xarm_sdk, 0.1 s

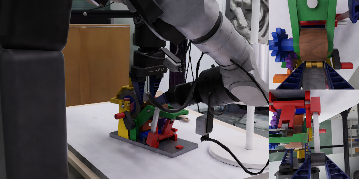R 259 -76 147, -26 87 -41, -96 -29 -1, 26. L 284 26 124, -1 2 -100, -96 -29 0, 42. Camera -261 -909 385, 47 86 -21, 88 -48 0
right.set_servo_cartesian([259.0, -76.3, 146.9, -178.8, 65.8, -71.8])
right.set_gripper_position(211)
left.set_servo_cartesian([284.2, 25.9, 124.4, 180.0, 1.0, -73.3])
left.set_gripper_position(344)

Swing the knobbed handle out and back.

right.set_servo_cartesian([258.8, -76.4, 146.9, -178.8, 65.8, -71.8])
right.set_gripper_position(0)
left.set_servo_cartesian([284.2, 24.7, 136.2, 180.0, 0.2, -74.0])
left.set_gripper_position(357)
